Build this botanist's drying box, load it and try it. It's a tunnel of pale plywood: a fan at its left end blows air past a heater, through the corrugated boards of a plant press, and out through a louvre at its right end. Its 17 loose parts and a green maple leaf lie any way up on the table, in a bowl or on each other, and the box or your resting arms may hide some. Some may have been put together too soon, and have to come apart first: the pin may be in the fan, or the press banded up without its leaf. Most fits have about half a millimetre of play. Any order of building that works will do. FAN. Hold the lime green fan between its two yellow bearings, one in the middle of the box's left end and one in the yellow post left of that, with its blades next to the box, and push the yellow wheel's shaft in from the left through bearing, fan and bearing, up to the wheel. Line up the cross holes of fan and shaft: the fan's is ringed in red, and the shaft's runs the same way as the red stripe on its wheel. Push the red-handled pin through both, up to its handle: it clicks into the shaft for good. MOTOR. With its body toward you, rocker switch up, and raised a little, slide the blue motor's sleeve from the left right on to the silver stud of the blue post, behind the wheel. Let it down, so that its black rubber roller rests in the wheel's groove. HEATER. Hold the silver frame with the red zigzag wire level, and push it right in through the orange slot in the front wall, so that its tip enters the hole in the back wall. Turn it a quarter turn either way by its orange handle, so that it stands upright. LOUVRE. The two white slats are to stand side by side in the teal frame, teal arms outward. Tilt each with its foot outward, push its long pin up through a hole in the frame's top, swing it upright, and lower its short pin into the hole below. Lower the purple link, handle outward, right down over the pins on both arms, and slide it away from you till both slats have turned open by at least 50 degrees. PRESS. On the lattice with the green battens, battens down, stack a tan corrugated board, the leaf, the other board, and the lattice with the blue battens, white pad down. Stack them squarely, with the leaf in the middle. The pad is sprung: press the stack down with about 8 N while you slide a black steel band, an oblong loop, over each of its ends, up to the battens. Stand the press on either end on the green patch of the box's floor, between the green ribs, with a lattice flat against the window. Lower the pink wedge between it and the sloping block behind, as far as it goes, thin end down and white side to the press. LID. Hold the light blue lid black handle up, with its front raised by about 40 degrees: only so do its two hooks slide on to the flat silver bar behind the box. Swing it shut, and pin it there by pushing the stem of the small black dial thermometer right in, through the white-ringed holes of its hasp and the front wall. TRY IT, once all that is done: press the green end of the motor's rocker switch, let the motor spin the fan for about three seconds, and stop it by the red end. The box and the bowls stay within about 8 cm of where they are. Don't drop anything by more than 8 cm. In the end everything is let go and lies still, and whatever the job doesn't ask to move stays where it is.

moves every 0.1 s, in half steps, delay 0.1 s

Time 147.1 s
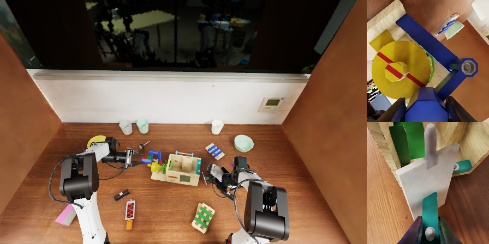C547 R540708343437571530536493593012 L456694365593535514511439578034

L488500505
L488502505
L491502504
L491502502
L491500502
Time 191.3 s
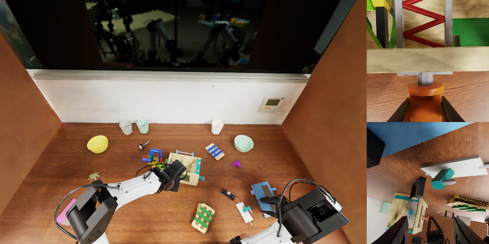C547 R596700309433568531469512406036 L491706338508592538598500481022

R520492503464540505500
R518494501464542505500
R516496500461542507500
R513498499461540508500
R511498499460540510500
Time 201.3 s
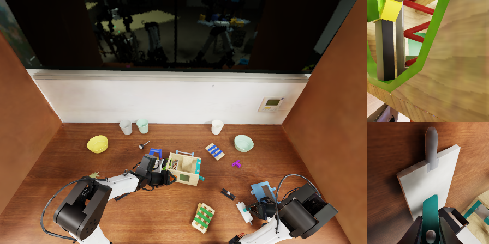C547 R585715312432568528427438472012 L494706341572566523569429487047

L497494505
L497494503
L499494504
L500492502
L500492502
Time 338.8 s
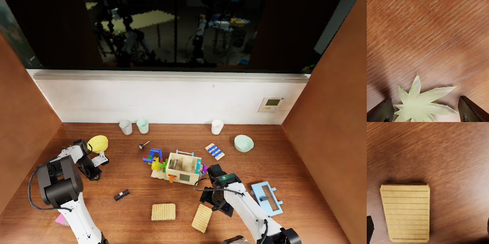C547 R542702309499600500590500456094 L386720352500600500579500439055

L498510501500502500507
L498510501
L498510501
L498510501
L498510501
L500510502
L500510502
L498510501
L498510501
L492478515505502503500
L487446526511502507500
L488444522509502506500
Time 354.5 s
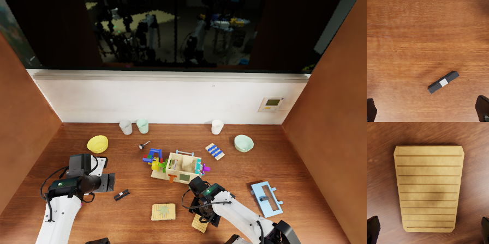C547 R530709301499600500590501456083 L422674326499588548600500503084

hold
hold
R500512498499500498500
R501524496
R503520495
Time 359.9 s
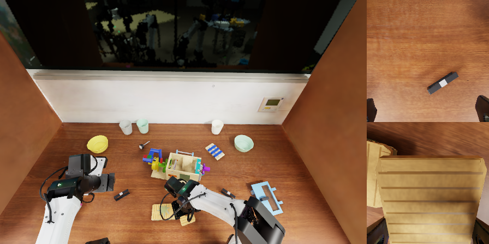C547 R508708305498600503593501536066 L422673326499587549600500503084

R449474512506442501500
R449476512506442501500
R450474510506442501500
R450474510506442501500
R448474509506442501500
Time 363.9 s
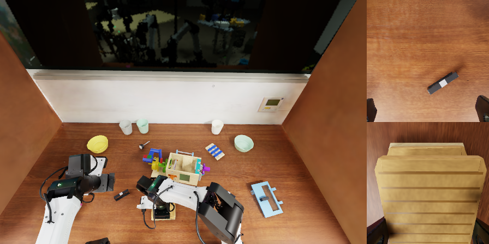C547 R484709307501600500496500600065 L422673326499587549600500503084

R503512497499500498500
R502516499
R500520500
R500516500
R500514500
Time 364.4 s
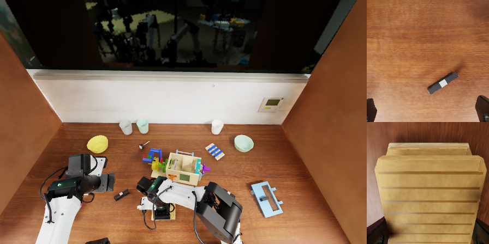C547 R485712307502600499495501600066 L422673326499587549600500503084

R500514500
R500512500
R500510502500500500500
R495506505501500502500
R495504503
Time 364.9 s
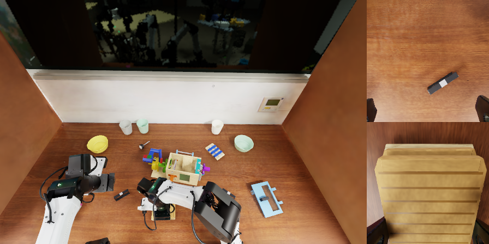C547 R485714307502600500495500600066 L422673326499587549600500503084

hold
hold
hold
hold
R500502502500500500529
R500502500500500500529
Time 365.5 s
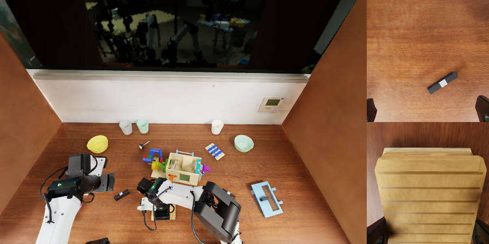C547 R484714307501600500495500600078 L422673326499587549600500503084

R500502500500500500515
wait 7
R490464508505500505500
R478428515507500512500
R483396525509508515500
R485372535513514520500
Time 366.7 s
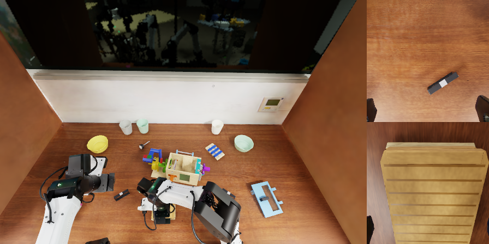C547 R485710307503600499495501600093 L422673326499587549600500503084

R502358548515524520500
R520358559515532520500
R542370579515536520500
R557380593515536520500
R560400590514530518500
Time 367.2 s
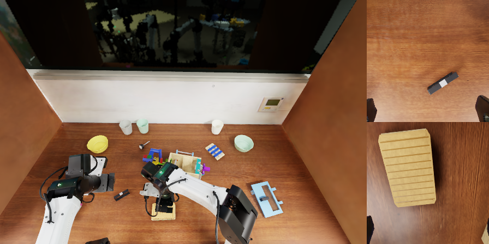C547 R491689317495600505512496599093 L422673326499587549600500503084

R553418582513524516500
R548430570511518513500
R534442552512510511500
R536452555510510509500
R542460560507510506500
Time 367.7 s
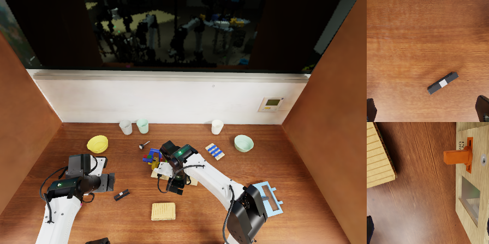C547 R501682329492599508525494597093 L422673326499587549600500503084

R553464576505514505500
R538474559505510505500
R539478556503508505500
R543472558505510505500
R551466573509512506500
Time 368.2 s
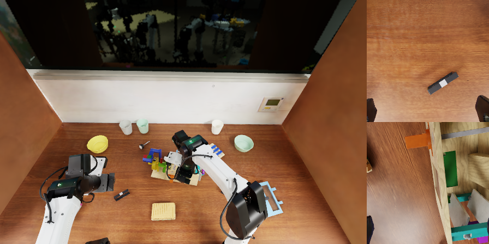C547 R509679340491599510533494594093 L422673326499587549600500503084

R543468558507510506500
R543472557507510506500
R546474561507510506500
R556474570507512506500
R544476555505510505500
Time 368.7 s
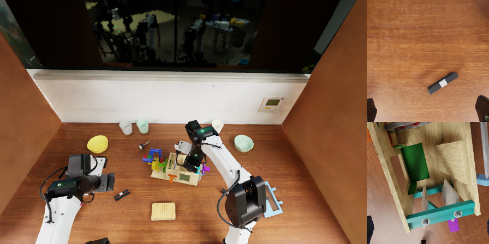C547 R519677352490599513541492591093 L422673326499587549600500503084

R544478555505508505500
R546478561507510506500
R558480573509512506500
R548482556507510504500
R546484553505510503500
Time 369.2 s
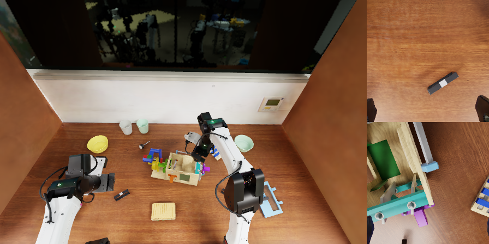C547 R529677364489598515548492587093 L422673326499587549600500503084

R547484558507512506500
R558486571509514506500
R548488554505512505500
R548492554505512505500
R549494558507514506500
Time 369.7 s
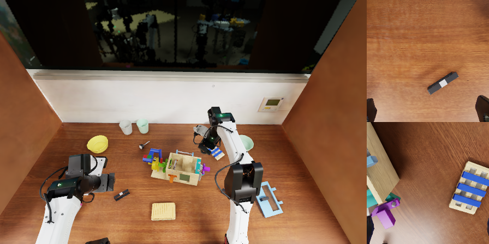C547 R538678375488598518555492583093 L422673326499587549600500503084

R559496567509518506500
R549496550507514506500
R545500549507516506500
R546504555509518506500
R553510565510522509500
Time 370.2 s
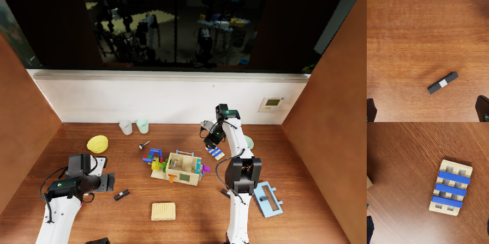C547 R546681386487597521562491578093 L422673326499587549600500503084

R548508554506522508500
R543522542504522507500
R537538534502524509500
R537552532502526509500
R535554517496524509500
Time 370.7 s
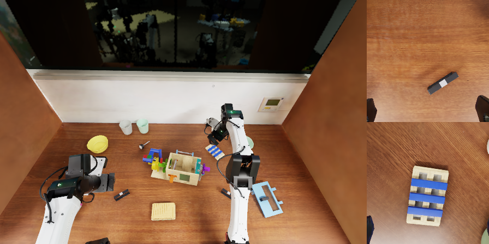C547 R554688397486595527571491570093 L422673326499587549600500503084

R532554510496524507500
R529544516502526509500
R513542505498520508500
R500536492492512506500
R492532490491508504500
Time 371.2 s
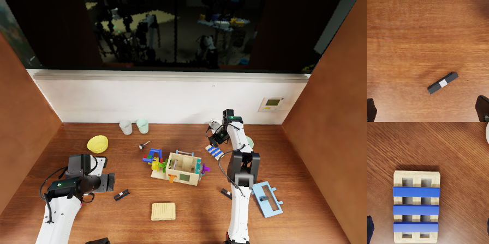C547 R557699399486595527578494563093 L422673326499587549600500503084

R491530494493506504500
R493530494493504502500
R491526496493504502500
R489522495493502502500
R489520495493502502500
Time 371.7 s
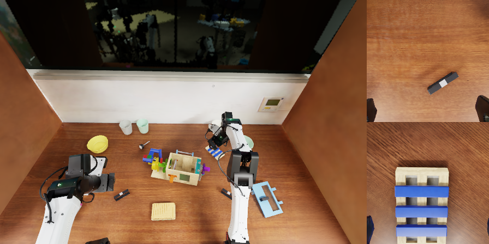C547 R556704398485596523578497562093 L422673326499587549600500503084

R491520496495502503500
R491518496496502501500
R493514496
R494510499
R496508499
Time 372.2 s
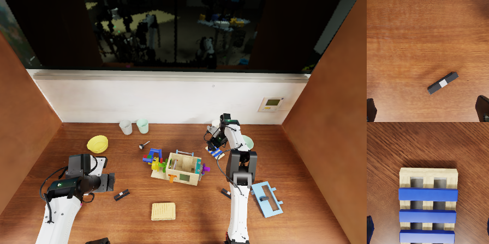C547 R555707397485597521578499563093 L422673326499587549600500503084

R498506500
R499506498
R500506498
R500504500
R500502500
hold
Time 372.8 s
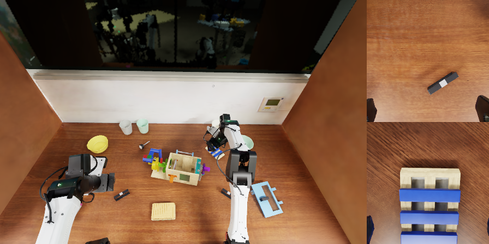C547 R554708397485597520578499562093 L422673326499587549600500503084

hold
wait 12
R498510501498500500500
R495522503
R493534504
R492542506
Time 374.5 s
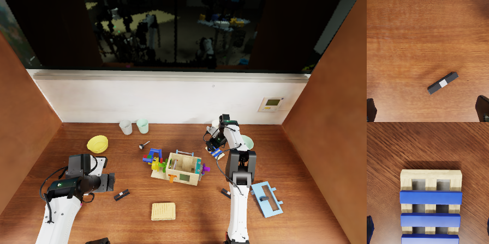C547 R554709398485596521578499562093 L422673326499587549600500503084

R496542499494502500500
R499542498494502500500
R498536500
R498530501
R496532499
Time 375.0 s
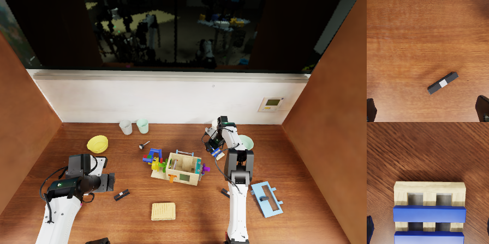C547 R553714399484597521579499562093 L422673326499587549600500503084

R499528498
R498526500
R500524502
R500520502
R501516502
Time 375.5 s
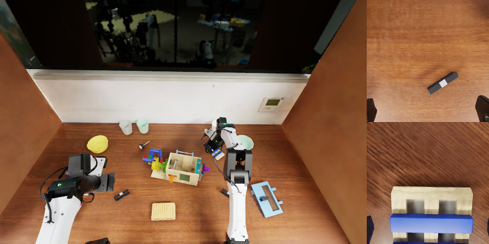C547 R552717399484597520579500562093 L422673326499587549600500503084

R501508504
R501504504
R501504504
R501504504
R501504504
R500500506
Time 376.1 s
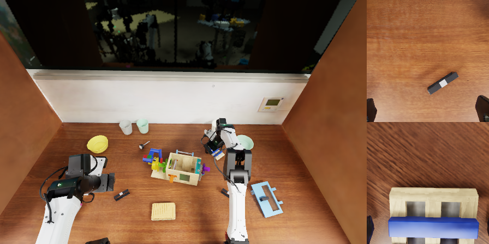C547 R552719399484597518579501562093 L422673326499587549600500503084

R500496506
R501494504
R501496502
hold
R500498500502500500463
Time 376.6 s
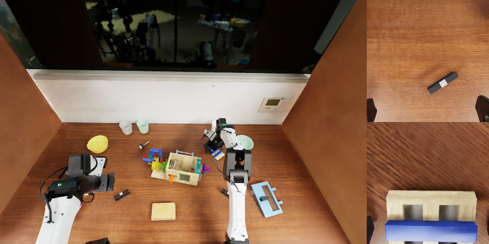C547 R552719400484597519579501561093 L422673326499587549600500503084

R500498500502500500462
R500500498500500500482
R499500496500500500491
R501500496500500500491
R501500496500500500491
R501500494
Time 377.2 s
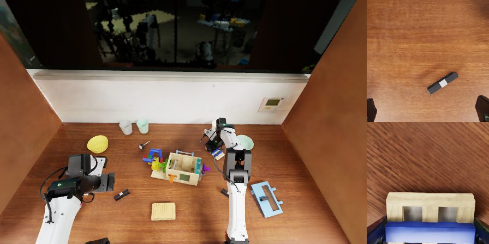C547 R552719400484597520579500561066 L422673326499587549600500503084

R499498496
R499498496
R499498496
R501500496
R501500496
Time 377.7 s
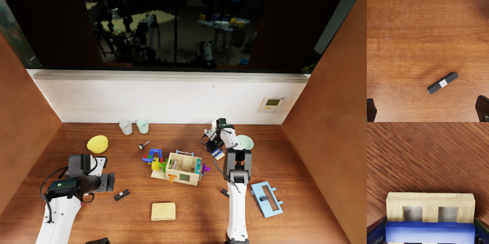C547 R552719400484597521579500561066 L422673326499587549600500503084

hold
hold
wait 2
R500456508506500500490
R499412518515498500490
R496382517515494500490
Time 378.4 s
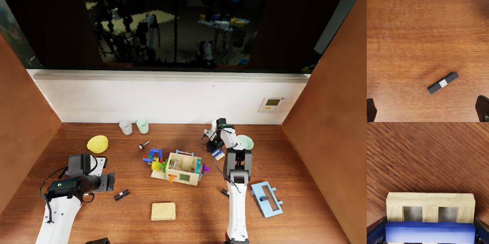C547 R552719399484597519579501561066 L422673326499587549600500503084

R492354523520490501490
R484332521525482500490
R474328506525476500490
R462354486520474503490
R454382472515472504490
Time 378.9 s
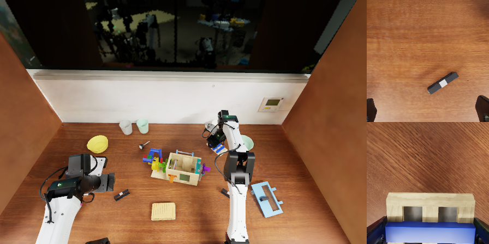C547 R551699395484597517575501566066 L422673326499587549600500503084

R455410466509476504490
R445416449507474504490
R434414436507472504490
R430416435509474504490
R432418443513476505490
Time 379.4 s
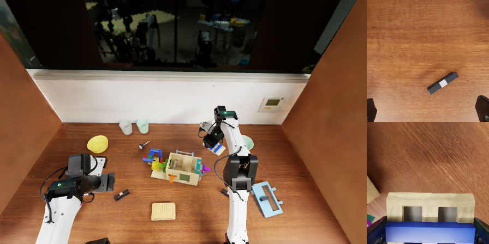C547 R541684384481597515564501577066 L422673326499587549600500503084

R441430448513480505490
R443444448511482507490
R441450448511484507490
R439450449511486507490
R437452447509486504490
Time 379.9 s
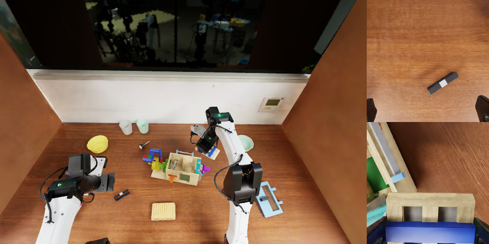C547 R529675371478597515554499584066 L422673326499587549600500503084

R440454445509486504490
R444460446509488504490
R444464446509490504490
R444468446509490504490
R444470444508490502490
